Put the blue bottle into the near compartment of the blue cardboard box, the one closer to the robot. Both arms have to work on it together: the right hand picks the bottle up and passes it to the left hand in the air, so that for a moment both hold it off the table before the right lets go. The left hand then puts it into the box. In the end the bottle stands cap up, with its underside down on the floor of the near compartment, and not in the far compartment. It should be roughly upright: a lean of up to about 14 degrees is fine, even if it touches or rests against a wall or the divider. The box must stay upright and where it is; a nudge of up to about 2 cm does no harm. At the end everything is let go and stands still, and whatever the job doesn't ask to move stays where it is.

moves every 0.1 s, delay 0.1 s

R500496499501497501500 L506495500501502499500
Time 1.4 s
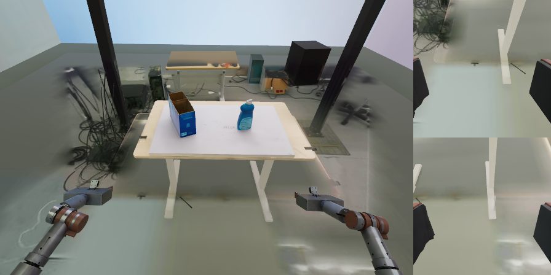C540 R613696379499567574600504498072e618651247 L382691385498564577600504500072e379650251 E500541

R498490499503493502500 L512492498501505499500
R500486498504489502500 L518486498502507499500
R500483497505486503500 L523483497503509499500
R501482495505485503500 L528480497503511498500
R501481494505484504500 L529478496503511498500
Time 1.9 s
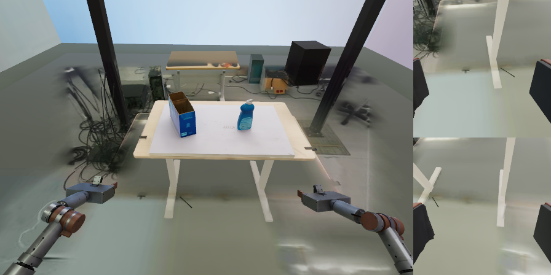C540 R613688378482561577598508517072e636646245 L391682386509559580599501488072e374649251 E500541

R503480495506483503500 L529477497504511498500
R501481495506483504500 L530478497504511498500
R502481494505484504500 L529478497504511498500
R502481494505484504500 L529478497503512498500
R501480495506484504500 L529478497503512499500
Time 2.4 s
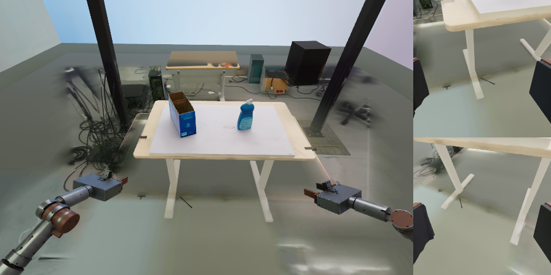C540 R613677375452550572586511549072e662633247 L408669385530552580594498467072e364647253 E500541

R501479496506485505500 L530477498504511498500
R501480496505485505500 L529478498504511498500
R502479497505484505500 L529478497504511498500
R502478497506484504500 L530477497504511498500
R502478498506485504500 L530477498504512498500
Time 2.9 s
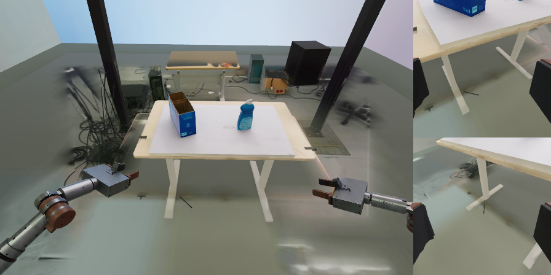C540 R613667371427539557565511575072e664631253 L424656384549544575585497447072e355643261 E500541

R502479497506485505500 L529478498504512498500e480486524
R501478497506484505500 L529478497503511499500
R501478498506484504500 L530478497503511499500
R501478498506484504500 L530477498504511498500
R501481499506486504500 L526480498504510498500
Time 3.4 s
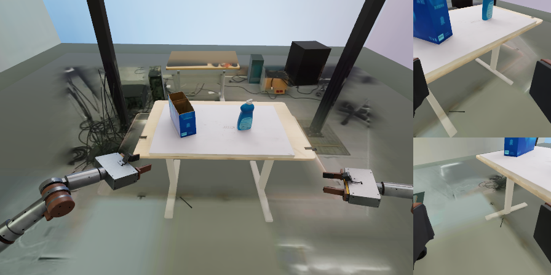C540 R615655368410527534537506593072e665626268 L441642383566536566571498430072e347636274 E500541

R501482501505488504500 L524482498503509498500e488482525
R500486500504491503500 L518487498502507499500e490484522
R499488501503493502500 L514490498502506500500
R499494501502496501500 L508495499501503500500
R499498503
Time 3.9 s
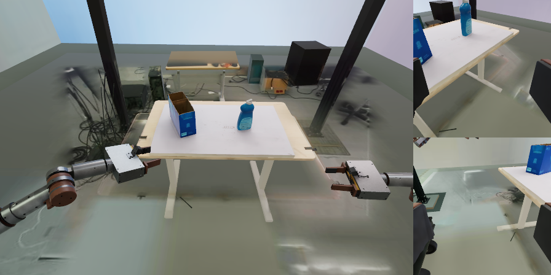C540 R616648367404519518518500598072e663622281 L452633382576530558560500420072e343628285 E500541

L500502499
L500502499
L500502498
hold
hold
hold
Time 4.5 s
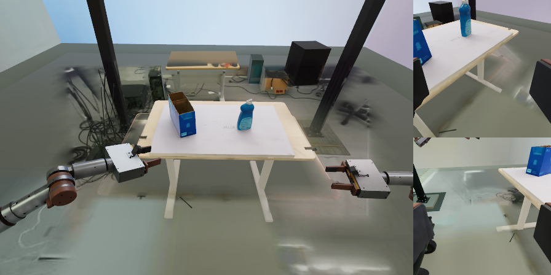C540 R616647367404519518518500598072e663621283 L452633382576530557560500420072e343628286 E500541

B505498502
B509496504
B514493505
B516492506
B517491506
B517491508
B517491508
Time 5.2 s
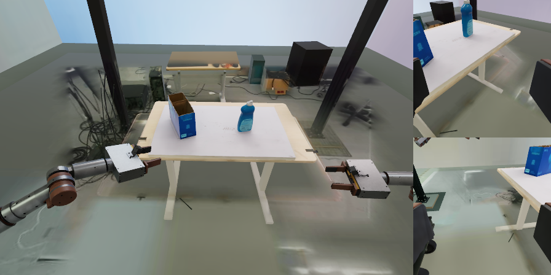C541 R617645369403519517517500599072e665619284 L453631382576530558561500421072e345626284 E500541

B517490508
B518490508
B518490508
B518491507
B517491507
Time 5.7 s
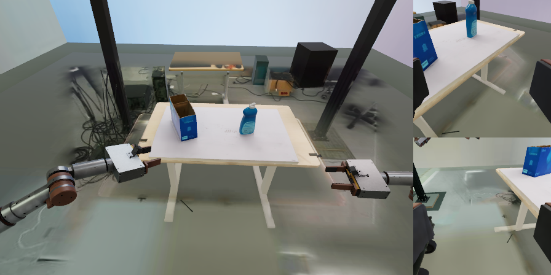C541 R617649367403519517517500599072e665623283 L453634380575530558561500421072e345629282 E500541

B517491508
B517491508
B517491508
B517491508
B517490507
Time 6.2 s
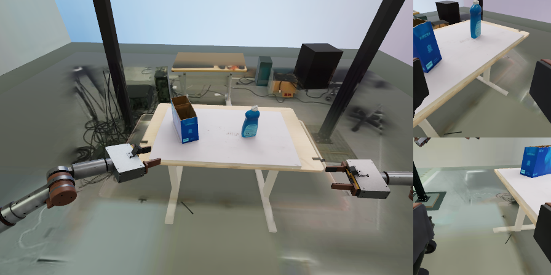C540 R616646368403519517517500599072e664620283 L452632381576530558561500421072e344627284 E500541

B517490507
B517490508
B517491508
B517491508
B517491508
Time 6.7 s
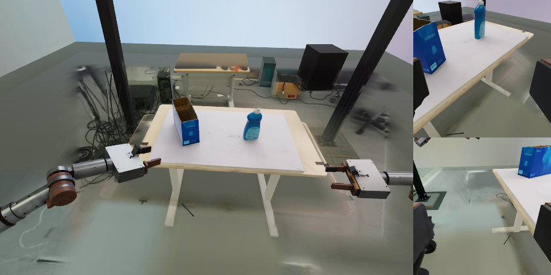C540 R616648368403519517518500598072e664622283 L452634382576530558561500420072e343629286 E500541

B517491507
B517491507
B517491507
B517490508
B517490508
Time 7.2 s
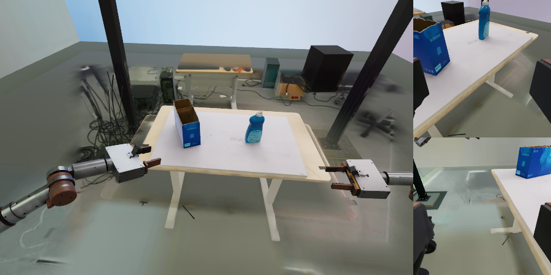C540 R616649367404519518519500598072e663623282 L452634383577530557560500420072e343629287 E500541

B517490508
B518491508
B518491507
B517491507
B517491507
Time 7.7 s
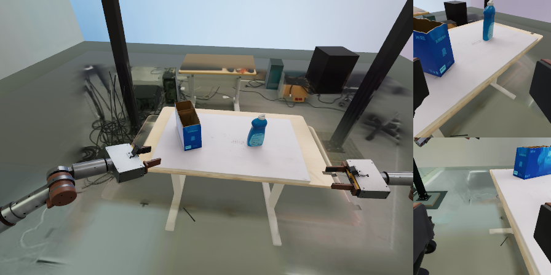C540 R615646369403519516516500599072e663620285 L450631381575530559562500421072e343627283 E500541

B517490508
B517490508
B517490508
B517491508
B517491507
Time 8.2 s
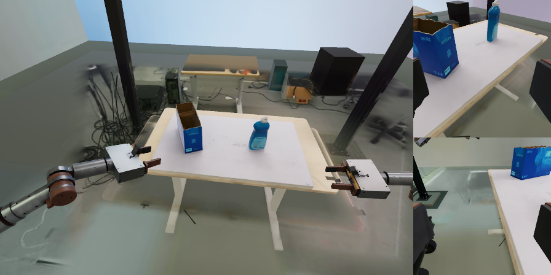C540 R615645370403519517517500599072e663619285 L451630383576530558561500421072e343625286 E500541

B517491507
B517491508
B517491508
B517491508
B517490508
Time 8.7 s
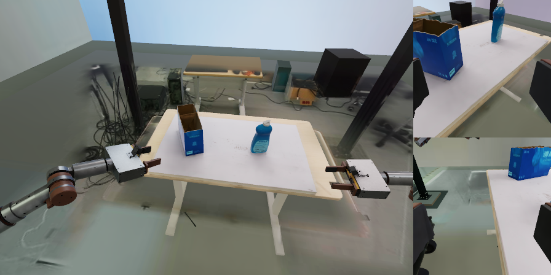C541 R616648367403519517517500599072e664622282 L452633380576530558561500421072e344628283 E500541

B517490507
B517490507
B517491507
B517491508
B517491508
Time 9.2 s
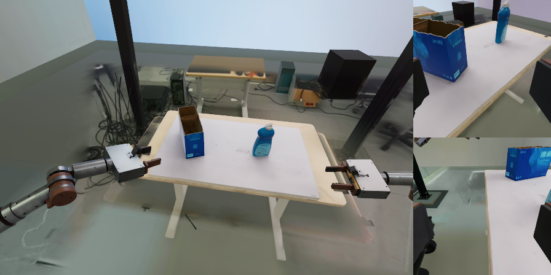C539 R614645372403519516517500599072e662619288 L449631384575530559561500421072e342626286 E500541

B517491508
B517490508
B517490508
B517490508
B517491507
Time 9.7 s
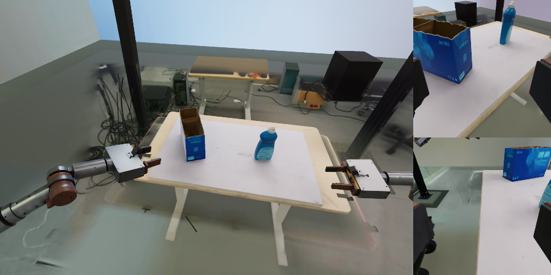C541 R617647368403519517517500598072e665621283 L453632382576530558561500421072e344628285 E500541

B517491507
B517491507
B517491508
B517490508
B517490508
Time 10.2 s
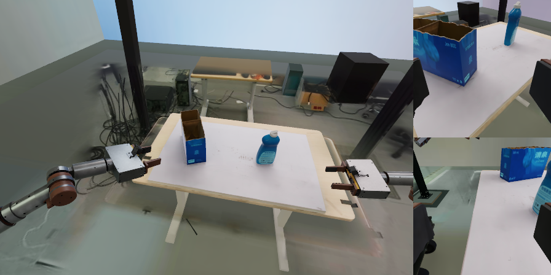C540 R615648368403519516517500599072e663622283 L451633380575530558561500421072e343629283 E500541

B517490508
B517491507
B517491507
B517491508
B517491508
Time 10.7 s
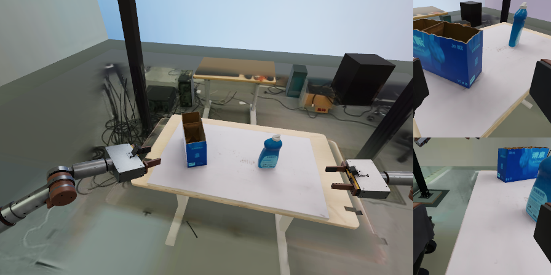C540 R615644368403519516516500599072e663617284 L451629380575530559561500421072e343624282 E500541

B517490508
B517490508
B517490507
B517491508
B517491508
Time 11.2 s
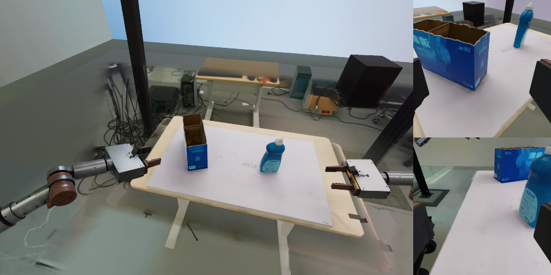C540 R617647367403519518518500598072e664621283 L453633382576530558560500420072e344628286 E500541

B517491507
B517491508
B517490508
B517490507
B517490508
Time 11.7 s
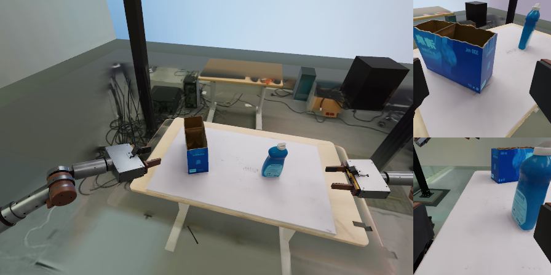C540 R617646371403519517517500598072e665619286 L453631384576530558561500421072e345626287 E500541

B517491508
B517491507
B517491508
B517491508
B517490507
